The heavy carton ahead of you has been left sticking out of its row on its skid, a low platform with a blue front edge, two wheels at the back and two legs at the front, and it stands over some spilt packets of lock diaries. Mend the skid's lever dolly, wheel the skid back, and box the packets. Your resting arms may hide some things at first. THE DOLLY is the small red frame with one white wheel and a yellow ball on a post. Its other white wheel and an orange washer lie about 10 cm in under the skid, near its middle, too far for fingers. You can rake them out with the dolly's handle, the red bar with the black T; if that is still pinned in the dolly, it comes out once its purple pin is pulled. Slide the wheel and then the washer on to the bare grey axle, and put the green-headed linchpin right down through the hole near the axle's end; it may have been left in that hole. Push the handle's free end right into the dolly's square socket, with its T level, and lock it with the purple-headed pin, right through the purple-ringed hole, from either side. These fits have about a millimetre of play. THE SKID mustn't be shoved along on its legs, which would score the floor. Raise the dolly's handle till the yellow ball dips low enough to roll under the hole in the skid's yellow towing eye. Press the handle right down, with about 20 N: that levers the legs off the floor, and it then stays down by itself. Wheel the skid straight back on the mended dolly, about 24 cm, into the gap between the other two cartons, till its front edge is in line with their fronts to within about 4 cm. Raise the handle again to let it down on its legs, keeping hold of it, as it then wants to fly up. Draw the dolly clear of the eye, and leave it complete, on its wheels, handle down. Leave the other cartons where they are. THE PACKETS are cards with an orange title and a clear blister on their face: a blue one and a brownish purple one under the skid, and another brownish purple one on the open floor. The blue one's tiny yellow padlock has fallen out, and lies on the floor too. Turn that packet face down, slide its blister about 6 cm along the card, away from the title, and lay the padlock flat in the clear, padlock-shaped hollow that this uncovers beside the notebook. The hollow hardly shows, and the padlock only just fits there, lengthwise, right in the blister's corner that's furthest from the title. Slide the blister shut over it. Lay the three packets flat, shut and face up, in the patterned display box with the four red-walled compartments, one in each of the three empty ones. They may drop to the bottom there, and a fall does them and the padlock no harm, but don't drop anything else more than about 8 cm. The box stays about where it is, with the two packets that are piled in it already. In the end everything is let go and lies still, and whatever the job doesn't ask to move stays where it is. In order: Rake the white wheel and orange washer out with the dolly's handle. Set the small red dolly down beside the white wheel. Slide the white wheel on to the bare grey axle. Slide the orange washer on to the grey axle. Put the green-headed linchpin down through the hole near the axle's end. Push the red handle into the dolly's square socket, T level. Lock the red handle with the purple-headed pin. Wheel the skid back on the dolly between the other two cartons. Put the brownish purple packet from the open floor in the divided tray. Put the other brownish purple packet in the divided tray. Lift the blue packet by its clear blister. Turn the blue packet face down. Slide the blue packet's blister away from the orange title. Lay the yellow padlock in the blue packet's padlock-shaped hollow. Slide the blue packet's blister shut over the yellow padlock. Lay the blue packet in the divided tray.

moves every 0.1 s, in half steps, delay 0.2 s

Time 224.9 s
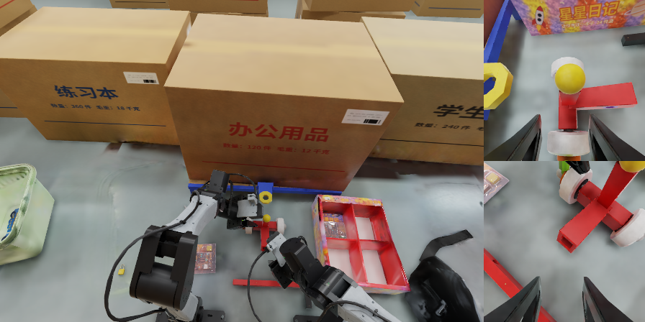C552 R526695305462580547572494569041 L514688335576565505494515401046

R502528442490428493500 L499500486494502494500
R502528442490428495500 L499498490
R502524442492430497500 L499500492
R499518446492432499500 L498502494
